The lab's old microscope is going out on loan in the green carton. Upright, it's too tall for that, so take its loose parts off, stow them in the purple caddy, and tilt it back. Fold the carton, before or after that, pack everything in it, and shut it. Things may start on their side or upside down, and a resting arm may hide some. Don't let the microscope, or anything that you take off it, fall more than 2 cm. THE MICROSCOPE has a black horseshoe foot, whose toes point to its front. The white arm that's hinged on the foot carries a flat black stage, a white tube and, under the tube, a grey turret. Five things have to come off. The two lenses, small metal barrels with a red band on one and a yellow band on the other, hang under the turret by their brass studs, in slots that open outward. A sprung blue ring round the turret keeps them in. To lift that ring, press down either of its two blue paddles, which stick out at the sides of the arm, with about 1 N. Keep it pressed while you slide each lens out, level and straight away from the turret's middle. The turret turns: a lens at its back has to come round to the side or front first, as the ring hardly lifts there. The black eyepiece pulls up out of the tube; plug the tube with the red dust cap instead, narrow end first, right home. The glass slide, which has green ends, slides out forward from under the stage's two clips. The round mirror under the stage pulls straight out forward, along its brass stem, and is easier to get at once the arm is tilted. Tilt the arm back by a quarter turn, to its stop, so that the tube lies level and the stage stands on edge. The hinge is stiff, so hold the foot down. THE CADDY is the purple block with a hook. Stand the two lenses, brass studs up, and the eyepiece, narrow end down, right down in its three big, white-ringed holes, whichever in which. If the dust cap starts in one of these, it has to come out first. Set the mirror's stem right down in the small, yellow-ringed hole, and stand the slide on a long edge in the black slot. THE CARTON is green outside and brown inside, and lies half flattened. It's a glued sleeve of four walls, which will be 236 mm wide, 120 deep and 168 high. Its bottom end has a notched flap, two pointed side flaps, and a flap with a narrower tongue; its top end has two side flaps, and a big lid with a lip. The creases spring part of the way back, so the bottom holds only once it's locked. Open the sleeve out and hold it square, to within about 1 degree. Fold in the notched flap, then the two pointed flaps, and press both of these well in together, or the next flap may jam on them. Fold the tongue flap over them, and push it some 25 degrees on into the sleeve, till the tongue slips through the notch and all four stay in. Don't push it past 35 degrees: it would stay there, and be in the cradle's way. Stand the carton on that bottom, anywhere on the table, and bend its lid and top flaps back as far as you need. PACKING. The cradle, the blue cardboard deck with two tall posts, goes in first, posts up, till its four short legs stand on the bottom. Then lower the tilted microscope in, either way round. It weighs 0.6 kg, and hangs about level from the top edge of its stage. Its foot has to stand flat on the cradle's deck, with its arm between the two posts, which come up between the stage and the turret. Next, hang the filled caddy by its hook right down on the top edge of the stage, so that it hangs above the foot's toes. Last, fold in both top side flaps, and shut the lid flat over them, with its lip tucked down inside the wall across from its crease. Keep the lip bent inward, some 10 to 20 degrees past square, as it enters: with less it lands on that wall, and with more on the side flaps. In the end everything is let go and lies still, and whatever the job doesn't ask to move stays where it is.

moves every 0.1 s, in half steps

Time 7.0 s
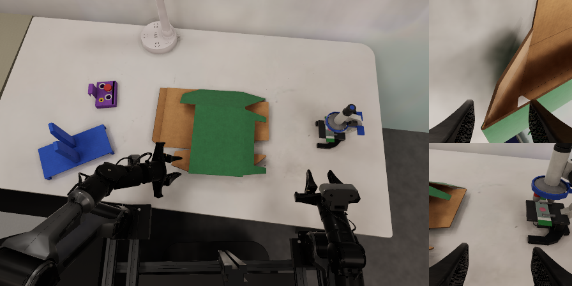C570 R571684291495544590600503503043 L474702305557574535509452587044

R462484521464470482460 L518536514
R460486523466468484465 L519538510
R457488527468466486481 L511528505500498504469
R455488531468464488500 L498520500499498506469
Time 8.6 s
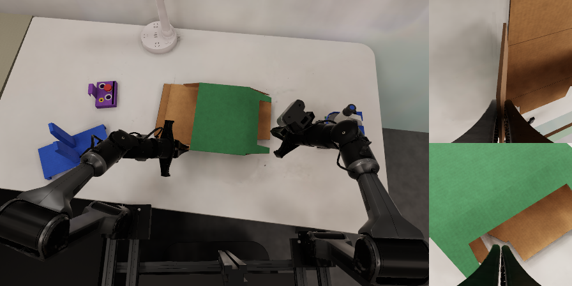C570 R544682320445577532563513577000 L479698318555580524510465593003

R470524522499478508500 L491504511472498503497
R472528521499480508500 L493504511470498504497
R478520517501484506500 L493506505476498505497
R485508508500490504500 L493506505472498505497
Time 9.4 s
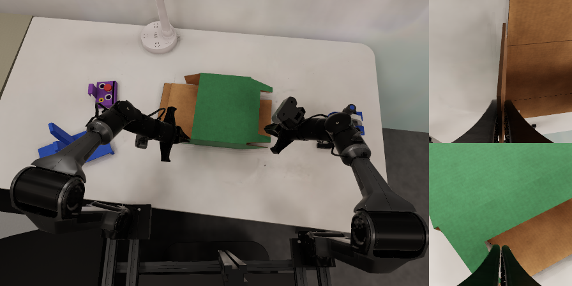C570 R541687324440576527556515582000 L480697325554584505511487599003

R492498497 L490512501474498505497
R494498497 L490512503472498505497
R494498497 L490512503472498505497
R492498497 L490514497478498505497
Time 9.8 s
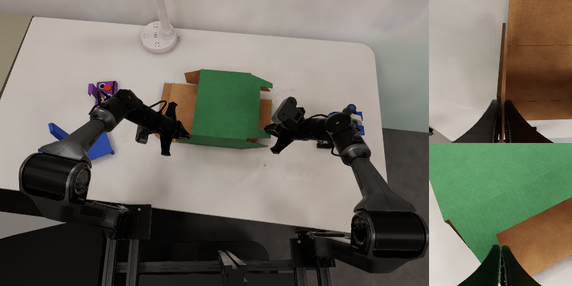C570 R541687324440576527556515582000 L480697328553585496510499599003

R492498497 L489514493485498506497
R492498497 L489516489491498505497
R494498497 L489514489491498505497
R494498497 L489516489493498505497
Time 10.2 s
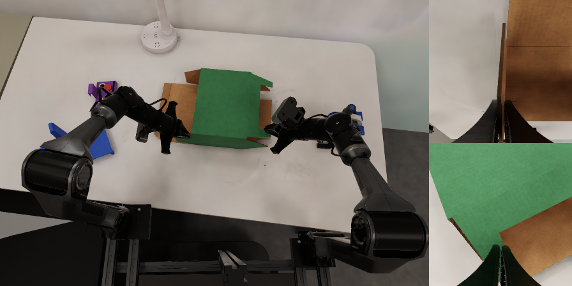C570 R541687324440576527556515582000 L480697328553584494510501599003

R492498497 L488516487493498505497
R492498497 L488514487493498505497
R492498497 L489516489493498505497
R494498497 L489516489493498505497
R494498497 L488514487493498505497
R492498497 L488514487493498505497
R492498497 L489516489493498505497
R492498497 L488516487493498505497
R494498499 L488514487493498505497
R494498497 L488514487493498505497
R492498497 L488516487493498505497
R492498497 L488516487493498505497
R492498497 L488516487493498505497
R494498497 L488516487493498505497
R494498497 L488516487493498505497
R492498497 L489514489493498505497
R492498497 L491514489493498505497
R492498497 L493512489492498503497
R494498497 L493512489492498503497
R494498497 L493512489494498503497
R480514500500498504500 L493512489494498503497
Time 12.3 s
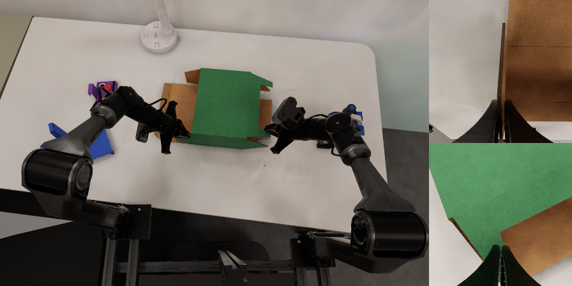C570 R541687324440575527555515582000 L480697328553585494510501600003

R468528504498502504500 L491512489494498503497
R466546504 L493512489494498503497
R473554507 L493512489492498503497
R468554506 L493512489494500503497
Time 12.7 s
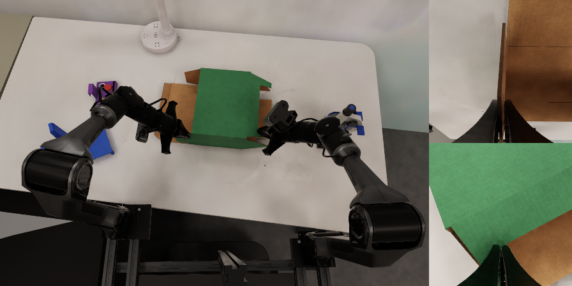C570 R536693324439575528557516581000 L480697328553584494509501600003

R462552506 L493512489494500503497
R454546503 L493512489494500503497
R446540500 L493512489494500503497
R459528497 L493512489494500503533
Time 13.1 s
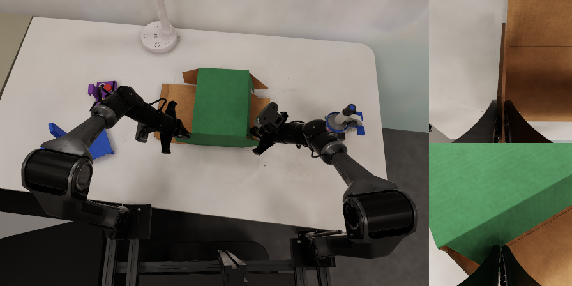C570 R531698327441575530558514580000 L479697328553585493509502600007

R473522489496494500500 L493512489494500503533
R482514488496494502500 L495510491496502502523
R491506495 L500494502504502500505
R494504497 L503488506506502497500
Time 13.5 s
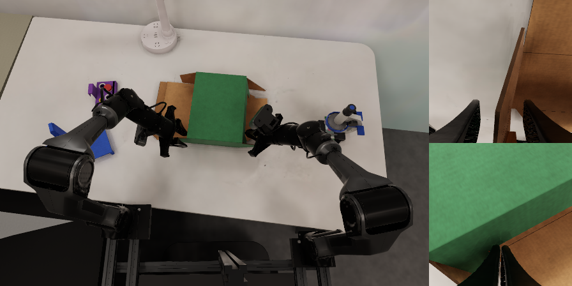C570 R528700326440575528557515581000 L478700326550586489509507599034

R495504495 L505488505506502497500
R495504495 L505488505506502497500
R495504495 L515492510510502497500
R496504496 L526498513513504494500
R496504496 L534502516517504494500
R496504496 L541504521519504492500
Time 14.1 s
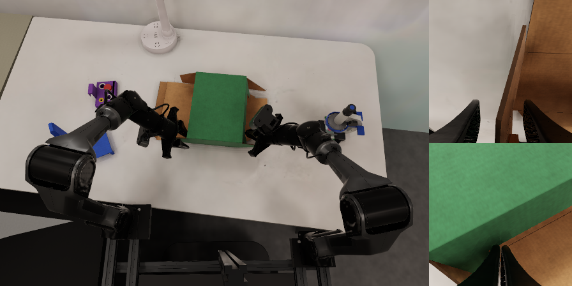C570 R528700326440575528557515581000 L480702326550586490511505599035

R496504496 L545502523521504491500
R495504495 L543500525521504491500
R495504495 L533494522517502492465
R495504495 L522490518513502494465
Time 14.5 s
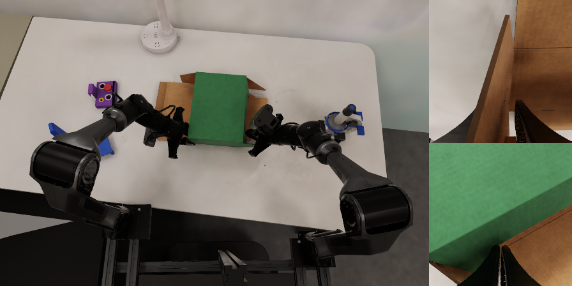C570 R529700326440575529558515580000 L484704328552586496512498599012

R495504495 L520486512509502495479
R493504493 L517488504505502495500
R491502493 L517488504504502496500
R491502493 L517488504504502496500
R485504494 L517488504504500496498
R479504494 L517488504504500496498
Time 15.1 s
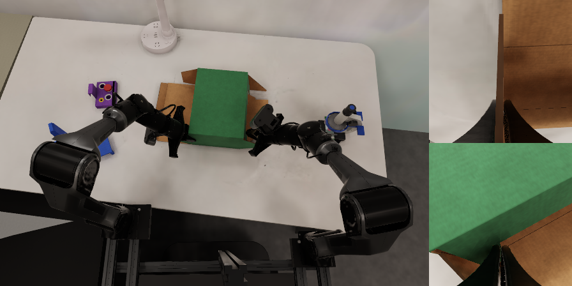C570 R529700326441575529558515580000 L484704328552585497512496599002

R473502495 L517488504504502496498
R469502494 L517488504504502496498
R471502493496494502500 L517488504504502496498
R475502493496494504500 L517488504504502496498
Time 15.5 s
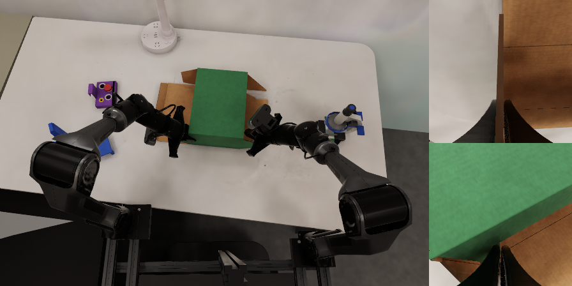C570 R528700326441575530558514580000 L484704328552585497512496599002

R505496491496494504500 L517486504504502496498
R533490492498494502500 L517486504504502496498
R554486483496494502500 L505490493500502496498
R568484480498496498500 L490492487496500496498
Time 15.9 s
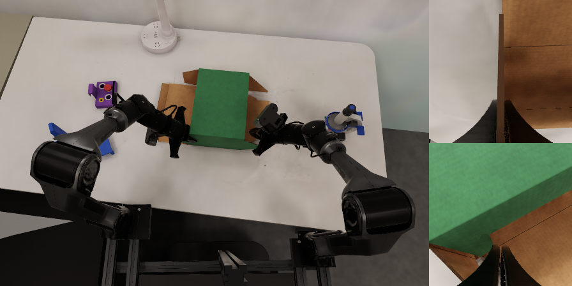C570 R533699326440575529559516579000 L485704328552585496513497599002

R547490454499502490500 L479492478490498497498
R522496433498506484500 L474494469486498498498
R503502427496510482500 L481494474490498497498
R497506438496512482500 L488494483494500499498
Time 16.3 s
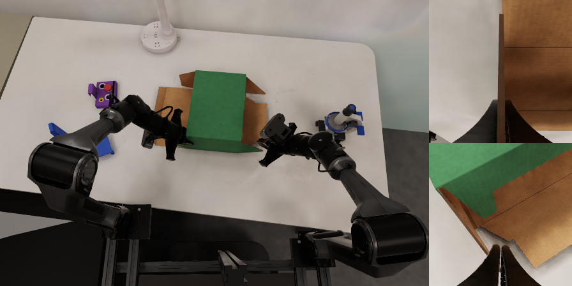C570 R537698316447580530563512577000 L483704325553585492512502599002

R496506450498512486500 L493494491
R500504470499508490500 L495494493
R501502476501506492500 L495494493
R499500478501504492500 L497494494
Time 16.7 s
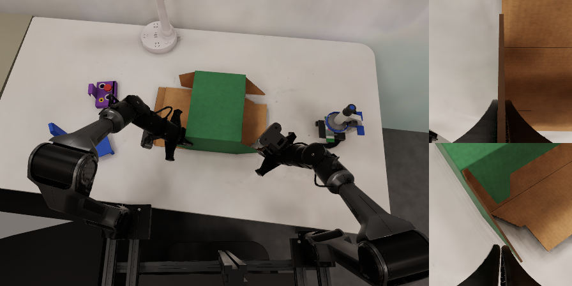C570 R536699310453583531567510574000 L482704325553585492512502599002

R497502478499506492500 L497494494
R498502480499504492500 L497494494
R500502482499504494500 L497494494
R500500482501504494500 L497494494
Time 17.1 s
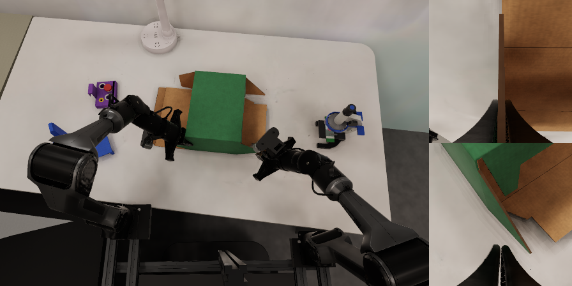C570 R535699307457585532569508572000 L482704325553585491513503599002

R500500482501504494500 L497494494
R500500486501502494500 L498494496
R501500494 L500494500
L500496502
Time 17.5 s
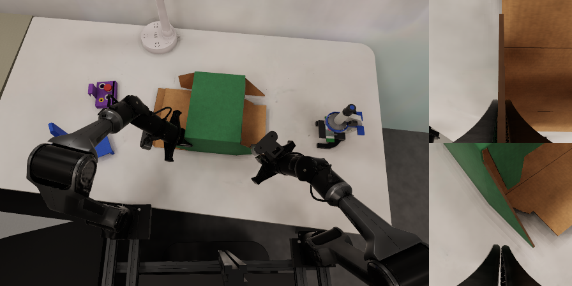C570 R535699304460586532571507570000 L482704324553584490513503599002

L500496502
L500496502
L500496502
L500496502
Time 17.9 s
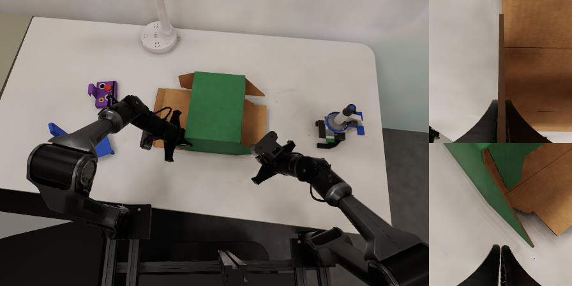C570 R535699304460586532571506571000 L482704324553584490513503599002

L500496502
hold
hold
hold
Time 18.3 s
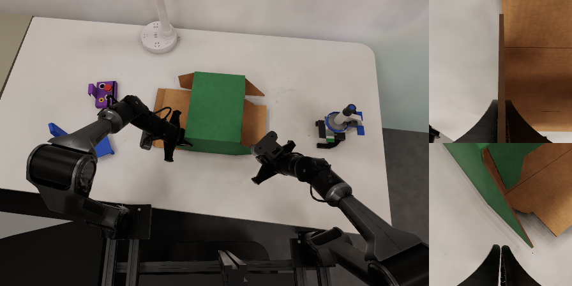C570 R535699305460586533570506571000 L482704324553584490512504599002

hold
R494530503498502500500 L500498502
R491558507496504500500 L500500500504500500498
R491570525
R495568543
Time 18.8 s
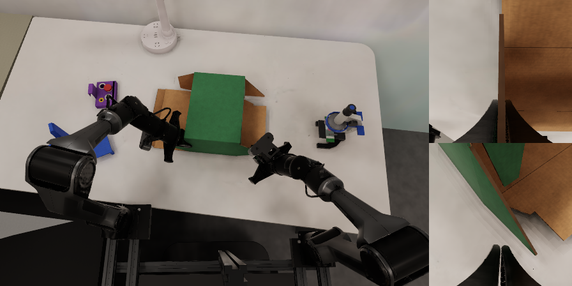C570 R534707306461586532571507570000 L482703323553584490512504599002

R496542565502492504500 L501500506
R497518581507482507500 L501500506
R480500587511474511500 L501500506
R463496581512468515500 L502500504
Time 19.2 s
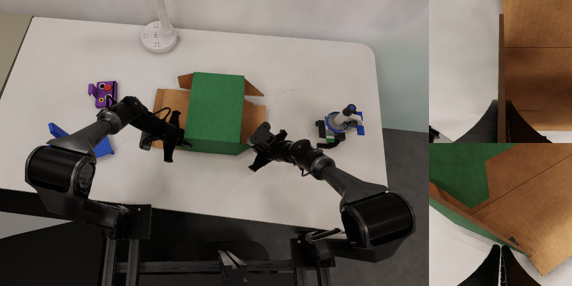C570 R533711319456584531564505576000 L481703323553584491512503599002

R444494567508474513500
R430494557505478511500
R475482541501488510500
R517470528499492508500 L506500497
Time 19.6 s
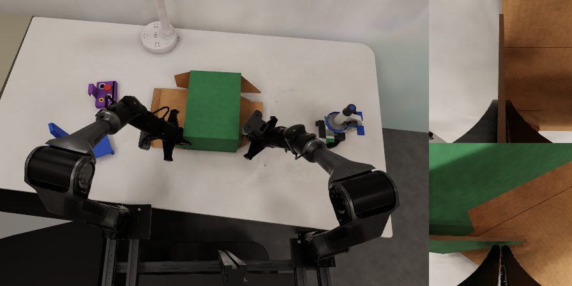C570 R529711328450581530557505582000 L480704325552585493509503600002

R536464516499494506500 L507500493502506498498
R538464536 L505500495
R531464555
R526468563
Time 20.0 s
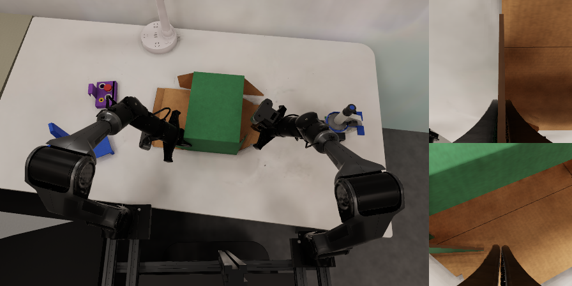C570 R535704336449580531555504583000 L481704324553585492512501599002

R522478568
R518484570494498503500
R516486571494498503500
R516484571
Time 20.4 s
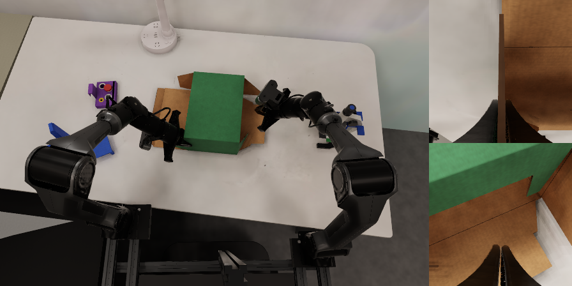C570 R538701349448580531555504583000 L481704324553584492512502599002

R517484573
R517484573
R517488575
R517490575
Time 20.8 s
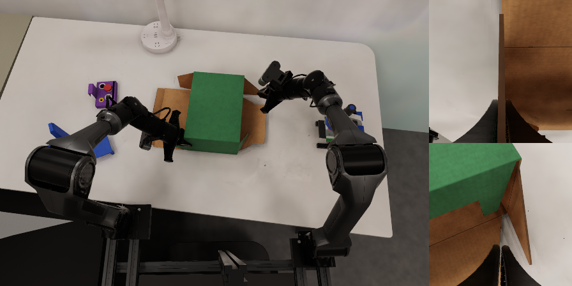C570 R540697363448580531555504584000 L481704324553584492512502599002

R516494571
R512508569
R508520571
R507524560
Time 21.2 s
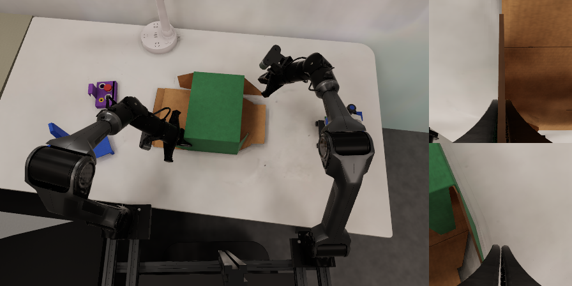C570 R541698376448580530555504584000 L481704324553584492512502599002

R504550530
R499572506
R498576496
R493560473
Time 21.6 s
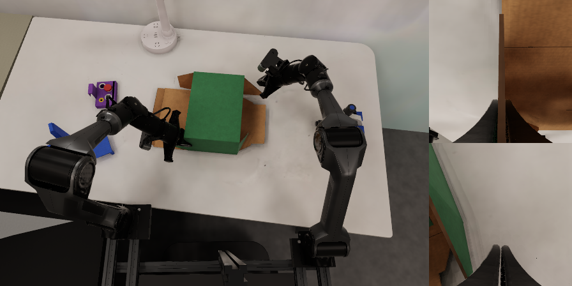C570 R542708377448581528555507583000 L481704324553584492512502599002

R485540445
R475518428
R467498427
R448492434
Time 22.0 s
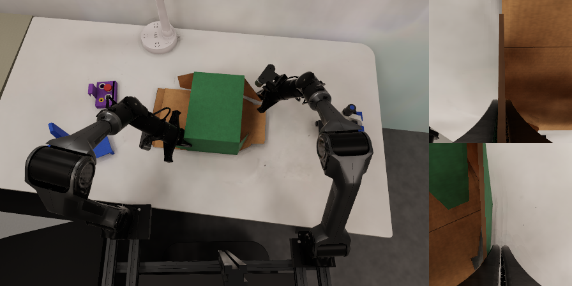C570 R539712366449581528556507583000 L481704324553584492512502599002

R434494439
R442488452
R457482459
R499474458500490504540
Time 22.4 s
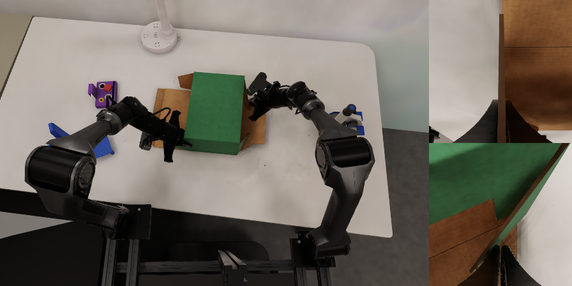C570 R533711359450581530556504583005 L481704323553584492512502599002

R525472455498484504540
R525478459496482504540
R513492456496472502540
R505504455496462500540
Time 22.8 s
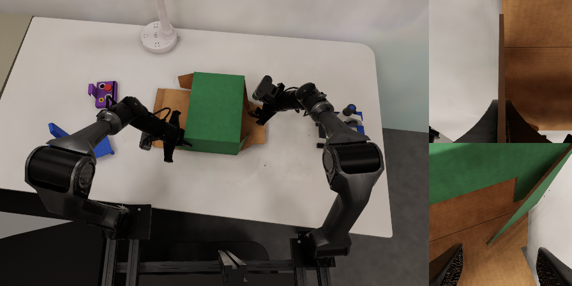C570 R537708355447581525549505587061 L481704323553584492512502599002

R500504464498468500538
R498508464496468500521
R500512466496468500507
R500512468496468500500
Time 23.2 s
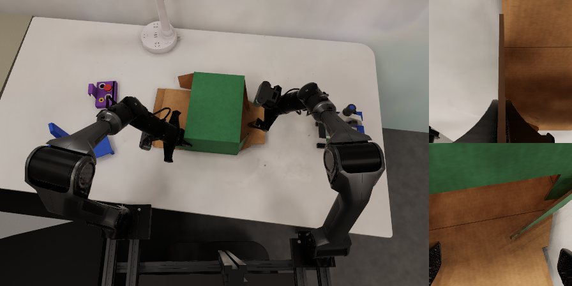C570 R537709349444582514531505595099 L481704323553584492512502599002

R501510476498476500500
R502508480498480500500
R502508482498480500500
R501510478496478500500
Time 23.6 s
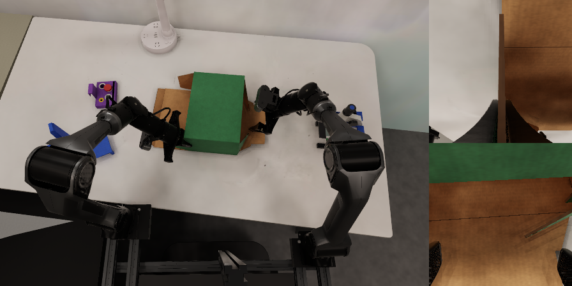C570 R537709346444582508521504598099 L481704323553584492512502599002

R501510478496478500500
R501510478496478500500
R502508482496482502500
R501506488496488502500
